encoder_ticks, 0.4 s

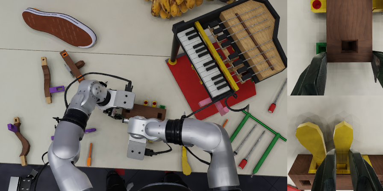R joints -100 -14 97 13 -4 4 67, 271 44 25, 16 -3 -99, 19 98 0, 15. L joints -82 46 -88 45 -38 -7 -71, 333 97 35, -9 -49 -87, -98 20 -1, 50. Camera 87 38 933, 31 0 -95, -2 -100 0
908,1888,3151,2194,1999,2095,2811,15,1114,2567,1046,2555,1619,1972,1243,50

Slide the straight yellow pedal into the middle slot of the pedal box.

915,1892,3160,2208,1992,2091,2803,0,1117,2571,1045,2546,1617,1978,1249,8
